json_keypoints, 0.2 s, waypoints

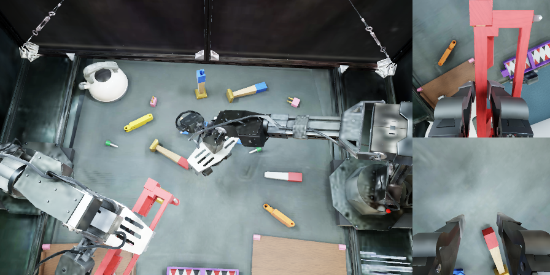R 39 -25 71, -19 12 -97, -70 68 22, 39. L -131 134 266, -1 -5 -100, -43 -90 5, 14. Camera -184 -12 924, 35 0 -94, 4 -100 1
{"right": {"points": [62.3, -39.6, 188.0, 59.9, -45.3, 64.6, 18.9, -5.1, 77.6]}, "left": {"points": [-130.0, 140.0, 385.6, -138.4, 118.4, 266.7, -124.0, 149.1, 264.9]}}

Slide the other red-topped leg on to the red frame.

{"right": {"points": [63.8, -27.3, 187.1, 68.2, -30.2, 63.5, 25.0, 9.7, 75.6]}, "left": {"points": [-129.9, 139.9, 385.8, -135.4, 124.5, 266.5, -126.9, 142.6, 265.4]}}
